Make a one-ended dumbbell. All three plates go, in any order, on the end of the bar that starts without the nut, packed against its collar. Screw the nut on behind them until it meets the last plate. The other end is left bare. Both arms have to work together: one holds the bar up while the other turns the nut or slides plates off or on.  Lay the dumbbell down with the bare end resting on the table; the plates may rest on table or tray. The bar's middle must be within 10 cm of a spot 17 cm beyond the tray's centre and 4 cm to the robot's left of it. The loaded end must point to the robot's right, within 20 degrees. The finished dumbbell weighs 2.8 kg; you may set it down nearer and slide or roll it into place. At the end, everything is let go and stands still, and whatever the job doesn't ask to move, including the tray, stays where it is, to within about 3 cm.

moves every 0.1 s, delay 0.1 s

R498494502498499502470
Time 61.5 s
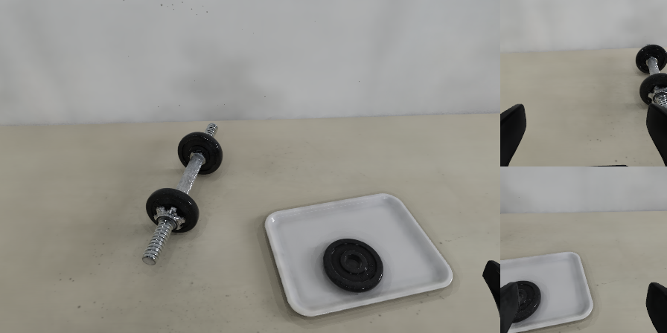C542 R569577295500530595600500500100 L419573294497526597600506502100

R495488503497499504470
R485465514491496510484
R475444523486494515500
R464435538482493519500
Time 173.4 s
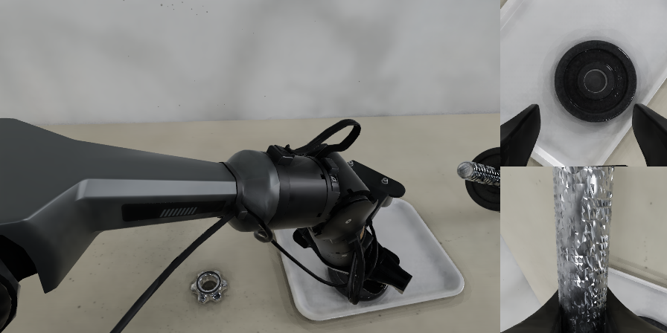C542 R593597344452573549499555417021 L530607318527591530573501431076

L501490501
L500495501
L500498500
hold
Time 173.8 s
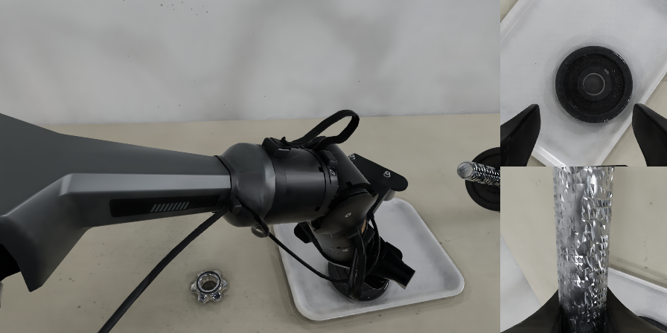C542 R593597344452573549499555417021 L530605318529591531572501431076

hold
L501500501499498500524
L502501502499497501524
L508506505496492503513
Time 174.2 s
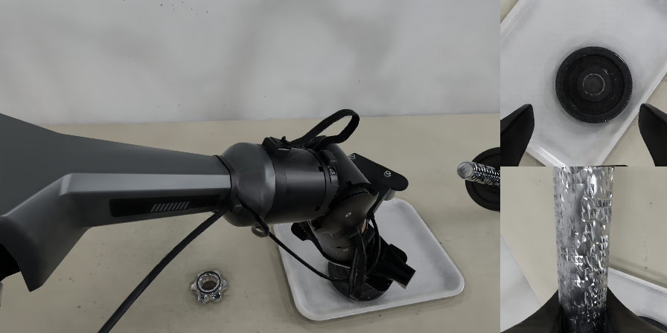C542 R593597344452573549499555417021 L531604318529591531572501431093

L512512507493486505500
L515519507491482507500
L515523506490480508500
L511525503490484508500
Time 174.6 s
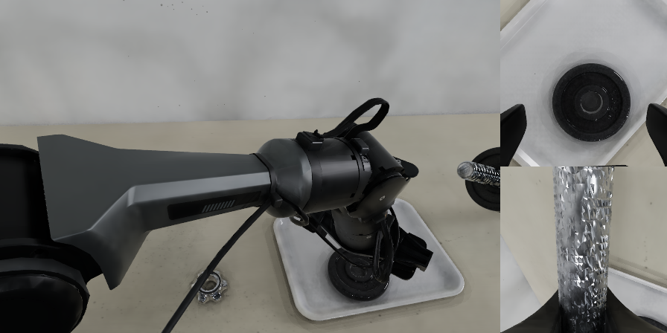C542 R593597344452573549499555417021 L536606322522593530581500441099

L506526500490487507500
L501526498492492506500
L498526497494495504500
L497524498496497503500
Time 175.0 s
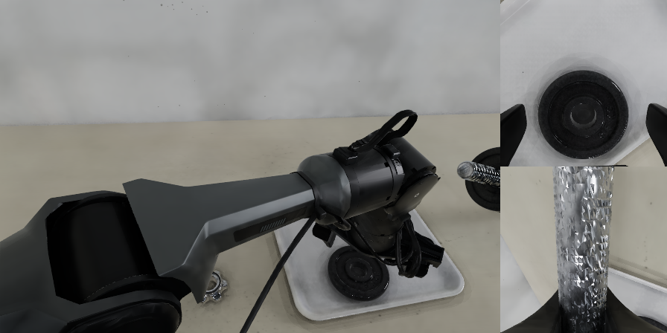C542 R593597344452573549499555417021 L539612323513596525587501451099

L498522499497498502500
L498517500498498501500
L499513500
L500509501
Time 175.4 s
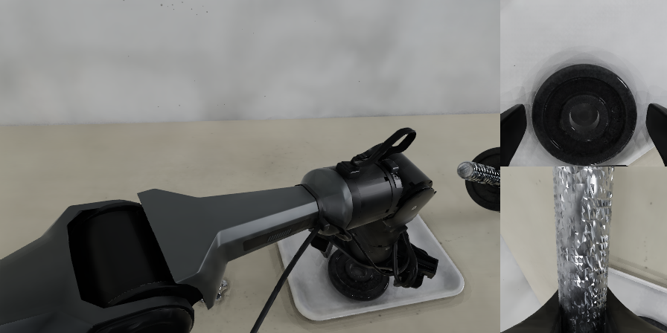C542 R593597344452573549499555417021 L538617322510597522588502452099

L500508500
L499509500
L499509500
L499508500498498501476
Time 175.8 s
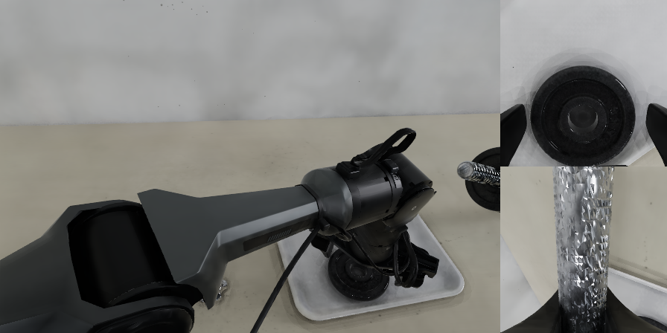C542 R593597344452573549499555417021 L538617322511597523588501452099

L499507500499499501476
L499504500499499501487
L499504499
L498504499
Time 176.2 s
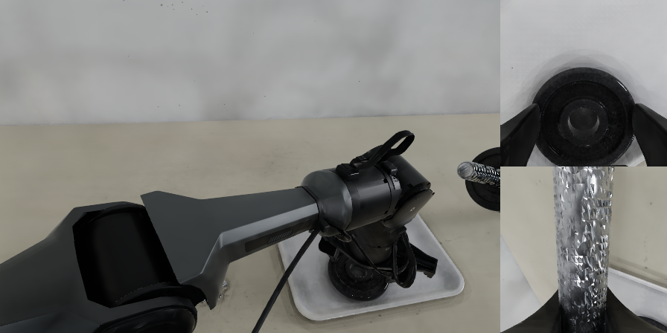C542 R593597344452573549499555417021 L539618322511597522588501453076

L498504499
L498503499
L498503499
L498503499
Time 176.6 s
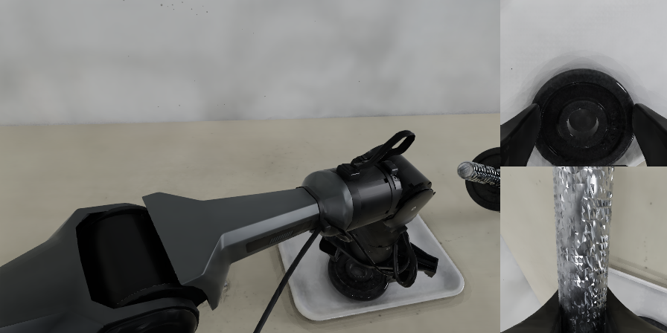C542 R593597344452573549499555417021 L539618323511597522588501453076

L498503499
L498503499
L499502499
L499502499
L499502499
L500502499
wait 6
L499491500500500500524
L500481500500500500524
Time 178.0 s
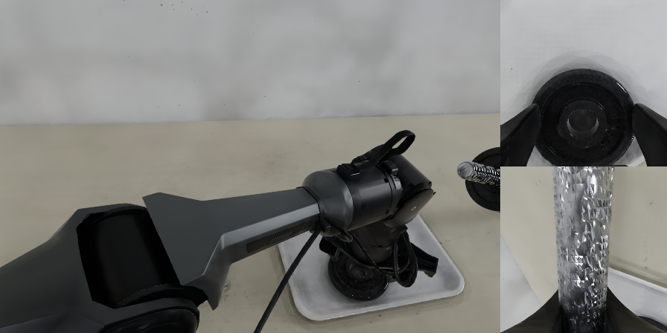C542 R593597344452573549499555417021 L539618322511597522588501453081

L498483502500500500513
L497484504
L501481506503501497500
L503481507503501496500
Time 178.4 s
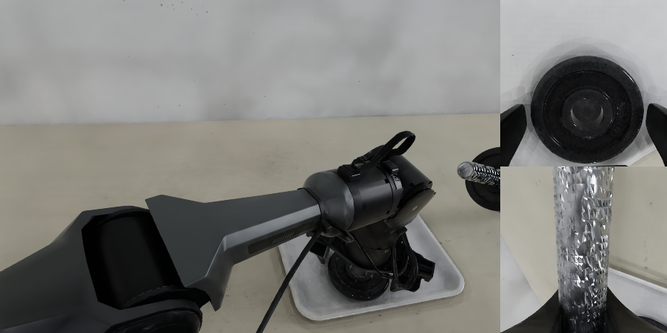C542 R593597344452573549499555417021 L537619321506598518589503454099

L505479507504501496500
L506477508504501495500
L506477508504501495500
L506477507504501495500
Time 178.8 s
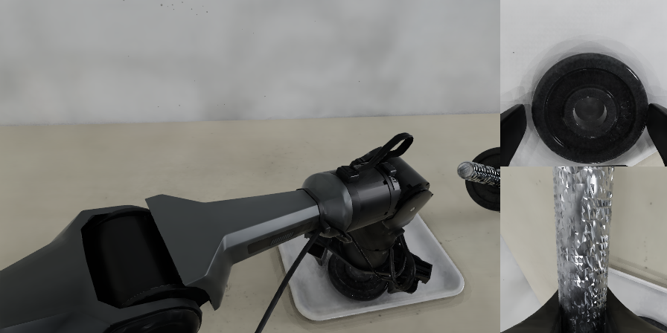C542 R593597344452573549499555417021 L536620321506598518589503454099

L505480507504501496500
L504487504503501497500
L503495502
hold
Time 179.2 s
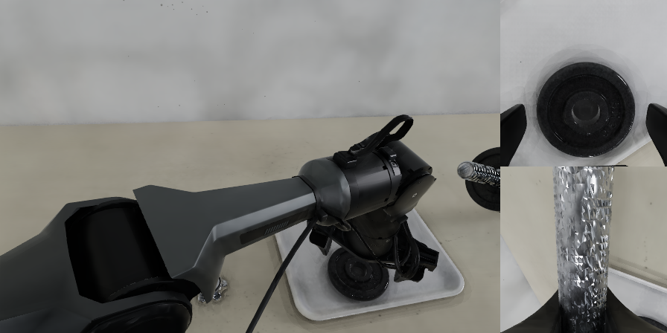C542 R593597344452573549499555417021 L537615322510597520589500454099

hold
hold
hold
hold
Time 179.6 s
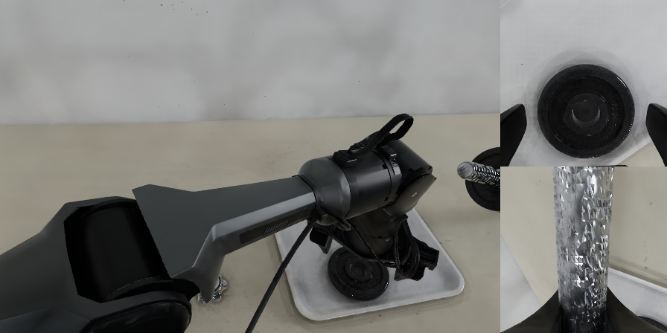C542 R593597344452573549499555417021 L538614322510597521589501454099

hold
L500502500
L500503500
L499507499
L498511498
L498514497
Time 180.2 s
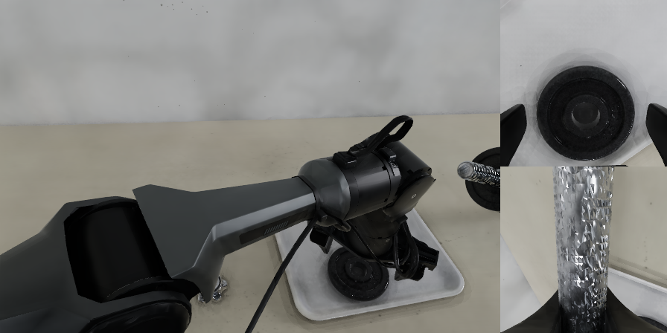C542 R593597344452573549499555417021 L538615322511597521588501453099

L498514497
L498514497
L499514497
L500509497
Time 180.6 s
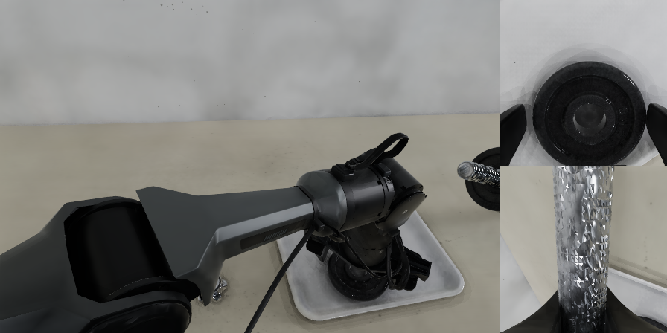C542 R593597344452573549499555417021 L537621322510597521588501452100

L500506497
L499504497
L500503497
L500502497499499500476
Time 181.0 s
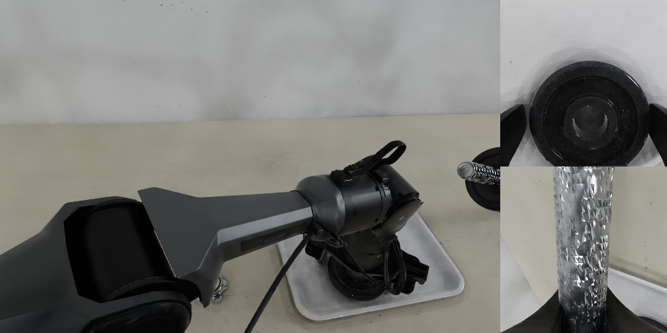C542 R593597344452573549499555417021 L537622322511597521588501453100

L500502497499499500476
L499502498499499501482
L499501498499499501482
L499501498499499501482
L499501498
L499501498
hold
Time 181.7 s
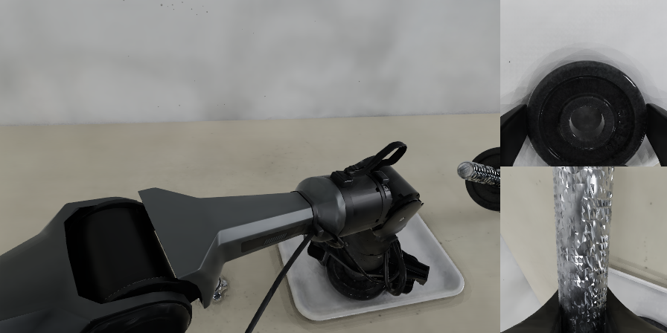C542 R593597344452573549499555417021 L537622322511597522588501453094

hold
L500499499
L500498499501500500490
L500491500502501500490
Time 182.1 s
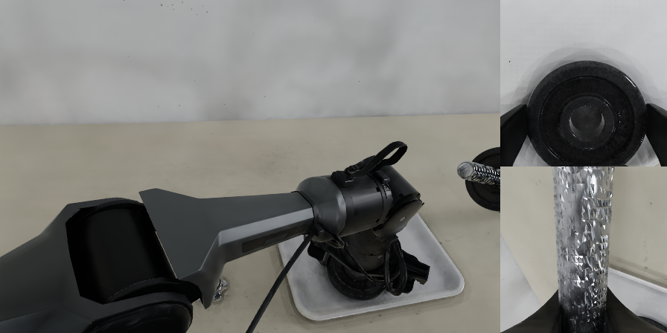C542 R593597344452573549499555417021 L537622322511597522588501453094

L500485501503502499490
L498473500507508497490
L498462500510513495490
L493449499514518490490
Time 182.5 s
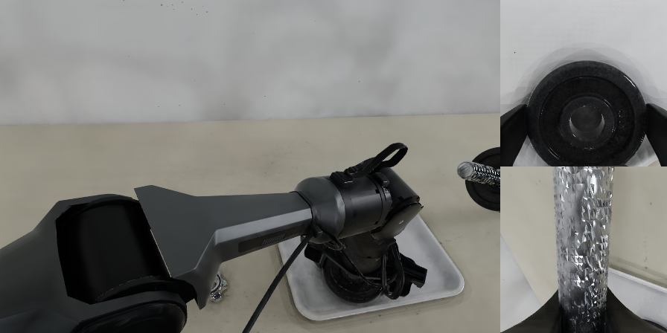C542 R593597344452573549499555417021 L534621320508597522588503452094

L492436499517522485490
R494499499 L486427497518524481490
R489498498500499501490 L480424496519525479490
R477497497500497502490 L476425495518524479490
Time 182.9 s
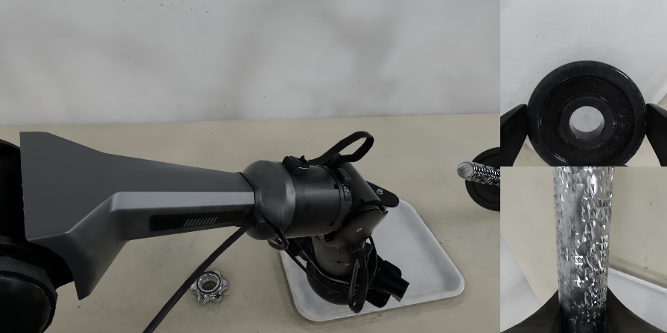C542 R593597344452573549498555417021 L526610315521594528576503435094

R466495496500495503490 L472427496518523479490
R452493494500493504490 L473427495517516478490
R443491492500491506490 L473427493518511477490
R439490491499490506490 L474426494517504476490
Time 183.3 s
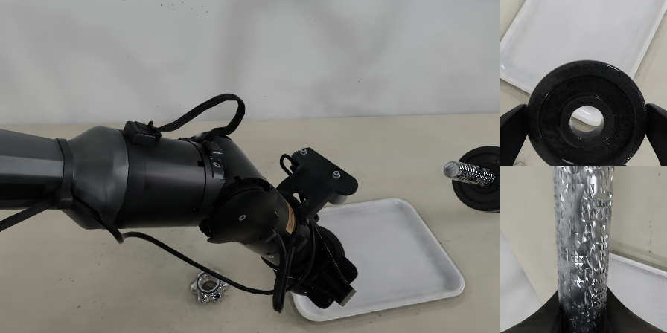C542 R585595343449572548500555417021 L513594311540586532560502420094

R439490491499491507490 L473425494518501476490
R439490490499491507490 L474426495517499477490
R440490490499491507490 L474427496517498477490
R441491490498491507490 L483439500515499481490
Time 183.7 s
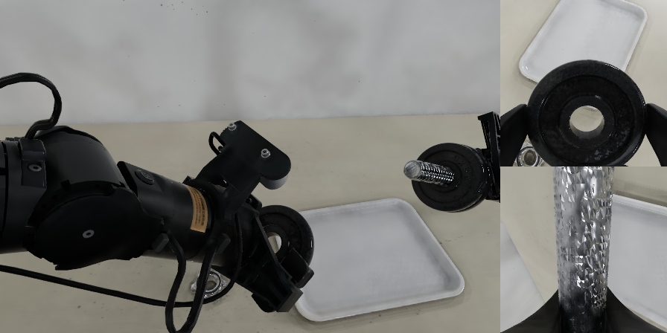C542 R567592341441569542506556417021 L501579305554574540559501419094

R442491490498491506490 L492450503512499484490
R443491489498492506490 L501462506510500487490
R443491489498492506490 L505468507509500489490
R449492490498493506490 L506470508509500490490
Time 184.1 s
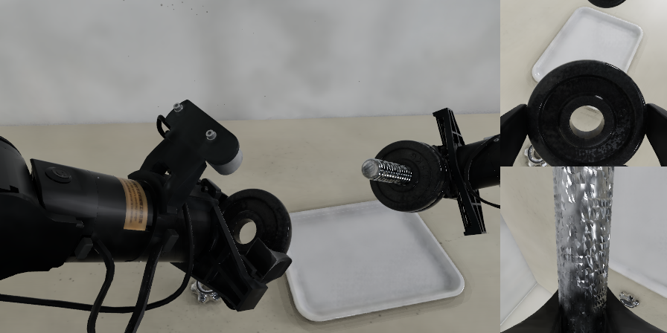C542 R547588338433566535512555417021 L496572303558568545560501420094

R454492492498494505490 L507469508509500490490
R468495494498496504490 L508469508509501490490
R480497496499498503490 L508469508508501490490
R490498498 L508473507507501491490
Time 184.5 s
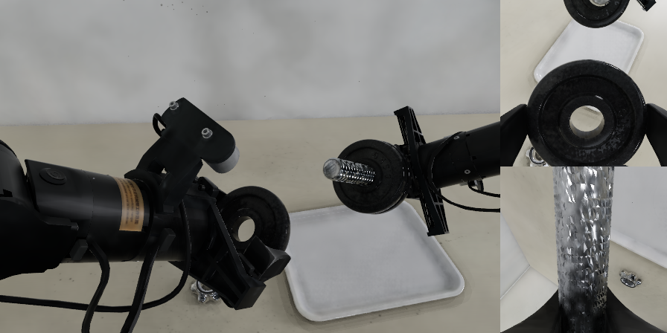C542 R536587336429564530514554417021 L496571304559566546561502420094

R495499499 L506480505505500493490
R496499499 L505486504503500495490
R496499498 L503492502502500498490
R495499497 L501497501
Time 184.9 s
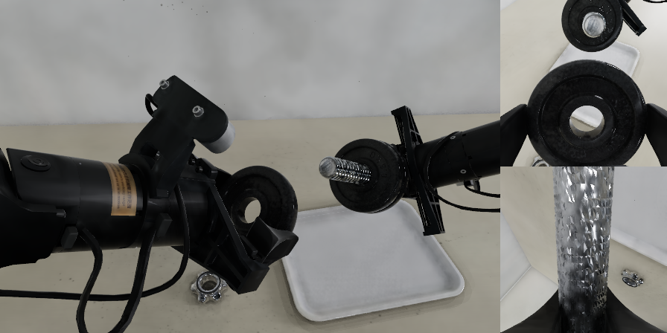C542 R536587336429564530514554417021 L498565305563560549560502420094

R495499497
R497499498
R497499499
R499499499
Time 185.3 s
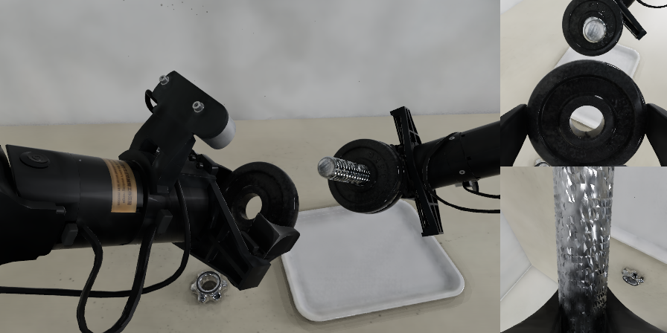C542 R535587336429563530513554417021 L498565306563560549560502420094

hold
hold
hold
L503499501501500497490
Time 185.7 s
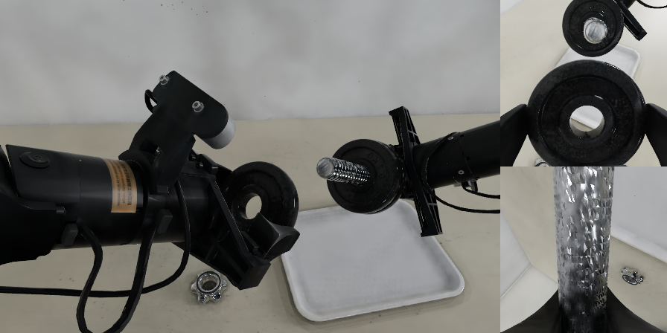C542 R535586336428563530514554417021 L498565306563560549560502420094

L506498503503501494490
L513496506508501487490
L518497509512501482490
L522498512514501479490
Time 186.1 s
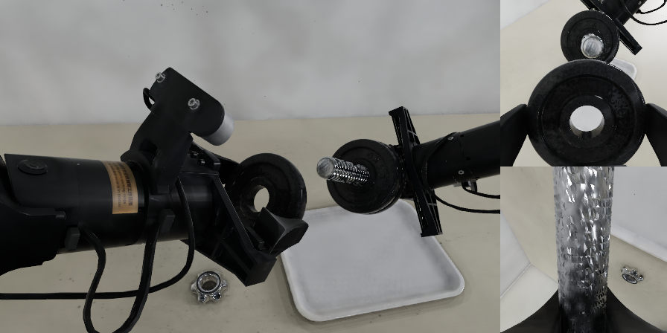C542 R535586335428563529514554417021 L501562307569550552560501420094

L523497513515500478490
L523496513515500478490
L522494513516500477490
L520497511513500482490
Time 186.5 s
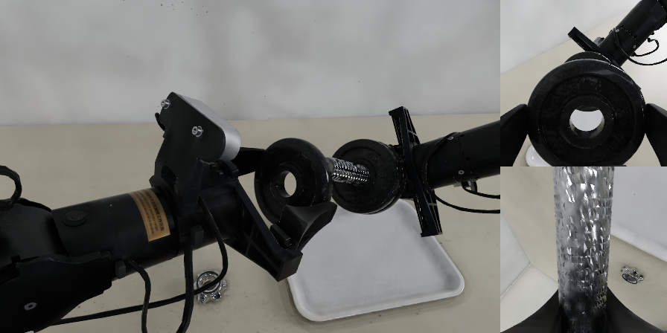C542 R535586335428563529514554417021 L508562312578523558560500420094

L517500509509500487490
L513503507505500494490
L512504507
L510500506500500501490
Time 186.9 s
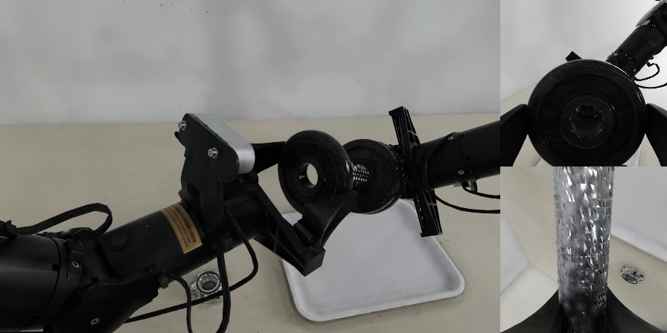C542 R535586335428563529514554417021 L514562315580508559559499419094

L508496505499500503490
L507496504497500506490
L506497503495500508490
L504499502492500513490
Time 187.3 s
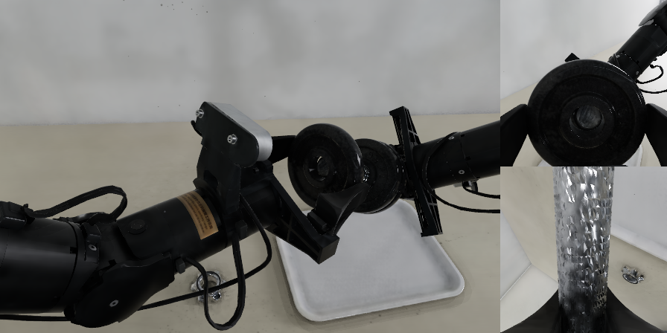C542 R535586335428563530513554417021 L517561317580511559559500419094

L503500502489500517490
L502503502490500516490
L502505501491500514490
L502506501495500508490
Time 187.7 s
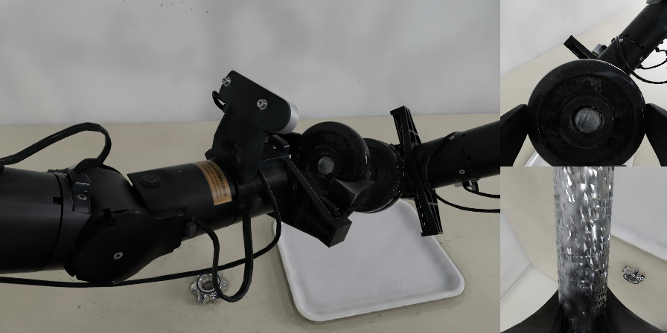C542 R535586336428563530512554417021 L518562318577531556559500419094

L501506501498500505490
L500504500
L500504500
L500504501
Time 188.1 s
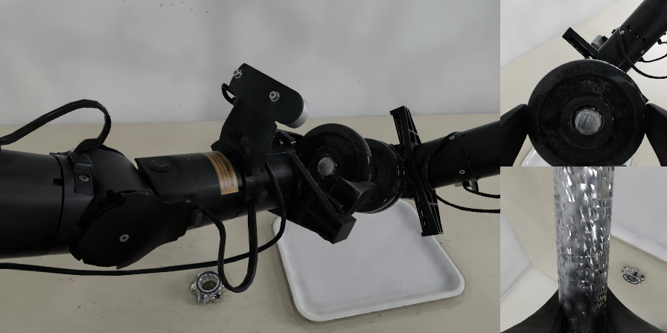C542 R535586336428563530513554417021 L518562318576535555559501419094

L500503501
L500503501
L500503501
L500503501
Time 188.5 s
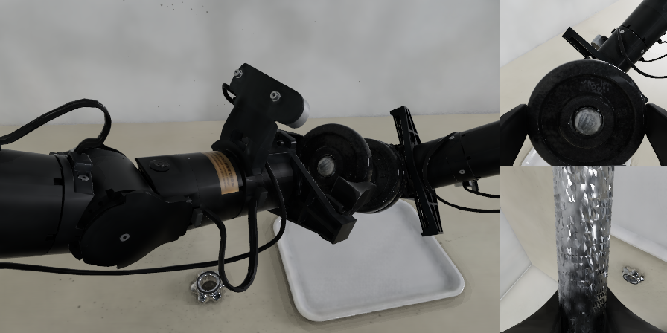C542 R535586336428563530513554417021 L518562318575536555559501419094

L500503501
L500503500
L500502500
L500502500
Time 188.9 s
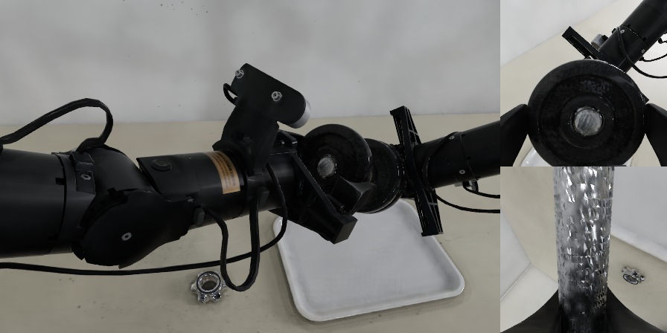C542 R535586336428563530513554417021 L519563318575536555559501419094

L500502500
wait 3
L501502501
L503503502
L509508506
L515512510
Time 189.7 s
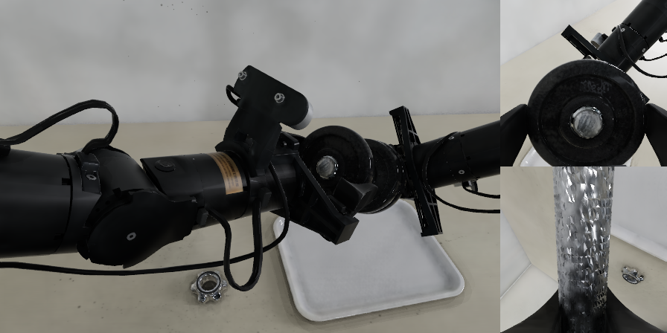C542 R535586335428563530513554417021 L519564318575537555559501419094

L519515513
L520515513
L515510510
L510505506
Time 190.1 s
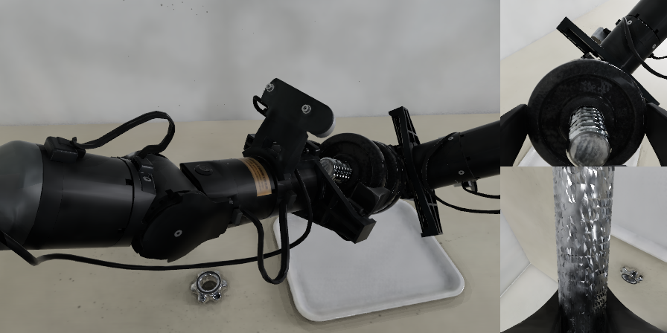C542 R535586335428563529514554417021 L526570323575538555559501419094

L505504503500500499514
L502504502500500499507
L501502501500500499505
L498511498
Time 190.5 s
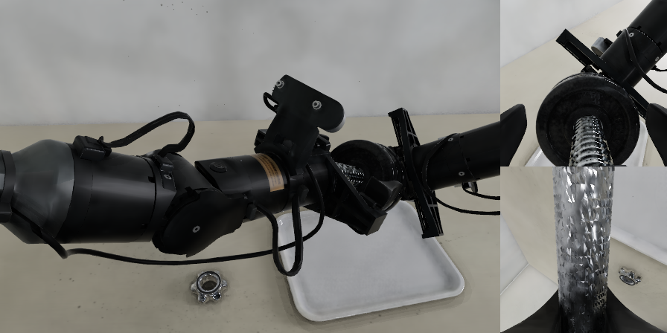C542 R535587335429564529516555418021 L528567324576533556559501419099

R498496501 L492516494497500504500
R497494502 L488515491496500505500
R497494502 L475505482496500505500
R497494502 L463499474496500506500
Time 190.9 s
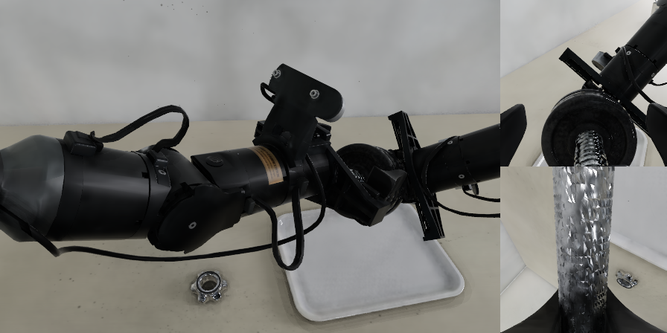C542 R535588335430565529516554417021 L527563324577529557559501419099

R497494502 L452496466493501510500
R497494502 L446497462490501515500
R497494502 L445517467483499522500
R497494502 L446536474478497527500
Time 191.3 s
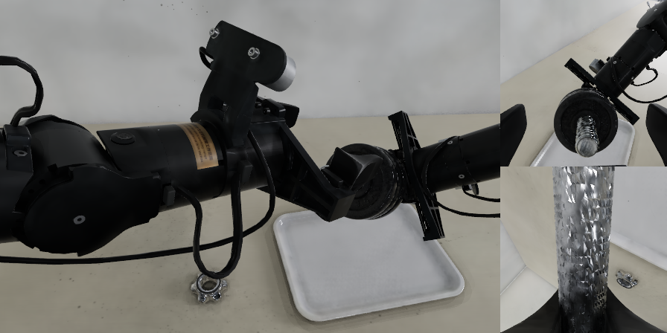C542 R535588335430565529516554417021 L514551315577532556559500419099

R497494502 L451568487472493532466
R497494502 L456586497468490533466
R497494502 L459594503466487533479
R497494502 L459598505465485533500
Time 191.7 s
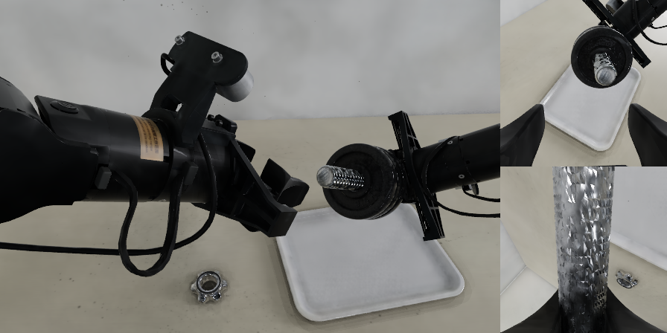C542 R535588335430565529516554417021 L501562312561562550565496424068

R497494502 L458599504465484533500
R497494502 L457597502465483533500
R497494502 L455594501465482533500
R497494502 L454591499465482532500
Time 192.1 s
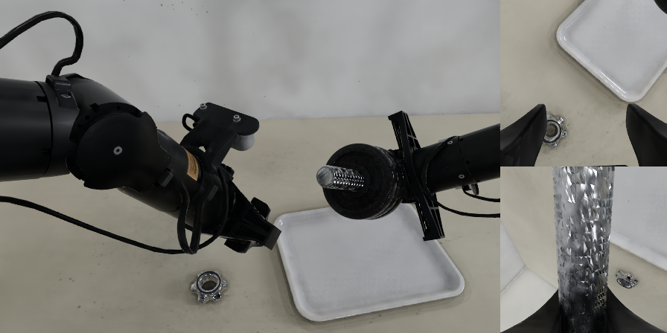C542 R535588335430565529516554417021 L492587317533589532579493439066

R497494502 L458580496470485528500
R497494502 L464570492474489525500
R497494502 L472551488481494518500
R497494502 L478535485486497513500
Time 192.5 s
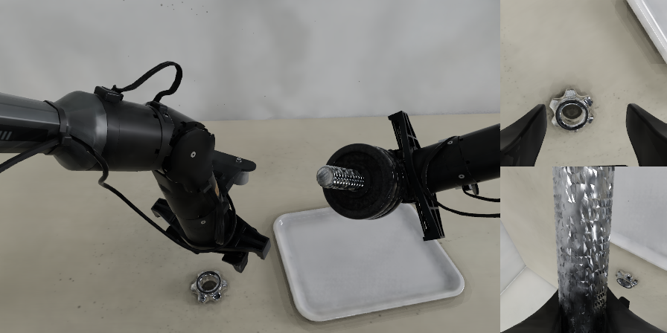C542 R535588335430565529516554417021 L484609320509599510588497453066

R497494502 L481522484490499510500
R497494502 L482517484492499509500
R497494502 L482515484493499508500
R497494502 L482515484493499508500
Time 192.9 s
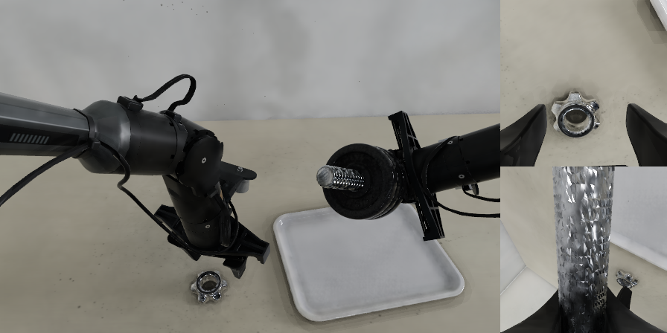C542 R535588335430565529516554417021 L484612320506600507589498455066

R497494502 L482515483492500508500
R497494502 L482515483492500509500
R497494502 L483513485493500508500
R497494502 L487510489495500506500
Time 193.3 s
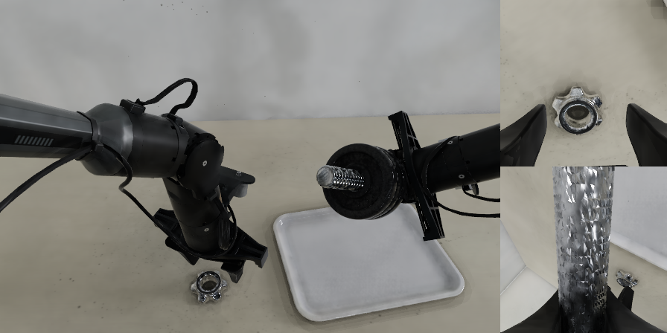C542 R535588335430565529516554417021 L482614319503600504589499455066

R497494502 L493505494497500503500
R497494502 L498502498
R497494502
R497494502
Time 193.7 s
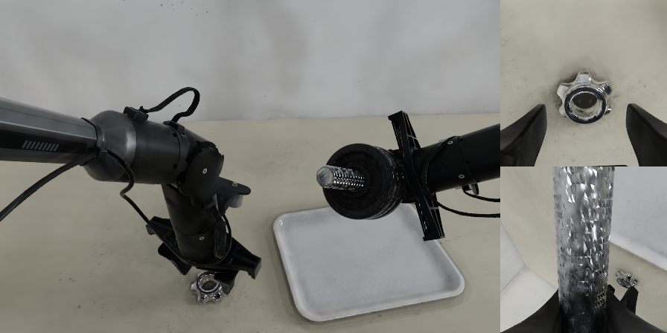C542 R535588335430565529516554417021 L480616316499600501589501455066

R497494502
R497494502 L500501500
R497494502 L500502500500499499500
R497494502 L500508500500498499500
R497494502 L500513500501497499500
R497494502 L501516501
R497494502 L503517503
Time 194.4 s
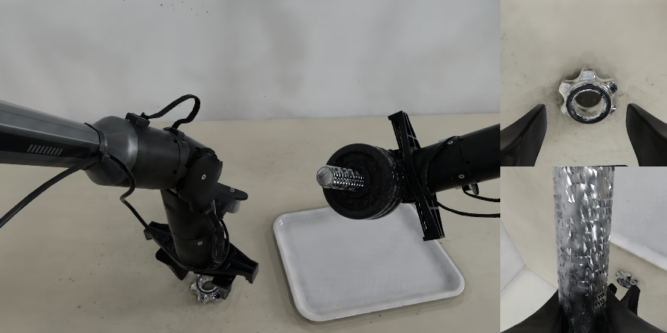C542 R535588335430565529516554417021 L478618315498600499590502457066

R497494502 L504512503
R497494502 L504508503
R497494502 L503503503
R497494502 L503501503
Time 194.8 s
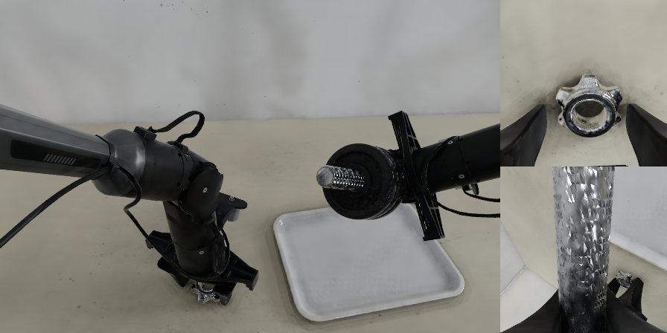C542 R535588335430565529516554417021 L478622315498600499591502458066

R497494502 L503501503
R497494502 L503500503
R497494502 L503500503501500499470
R497494502 L502500502501500499470
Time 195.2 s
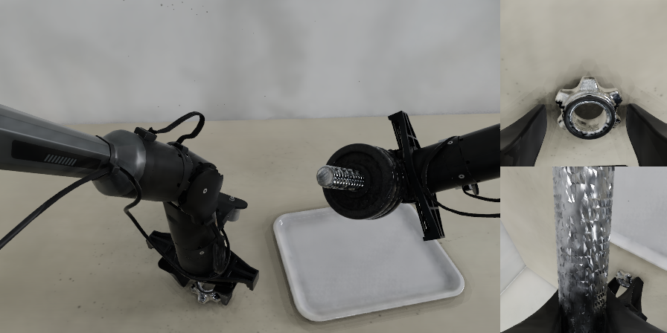C542 R535588335430565529516554417021 L479622315498600500591502458060

R497494502 L502500501500500499483
R497494502 L502500501500500499490
R497494502 L502500501501500499490
R497494502 L501500501501500499490
R497494502 L501496501
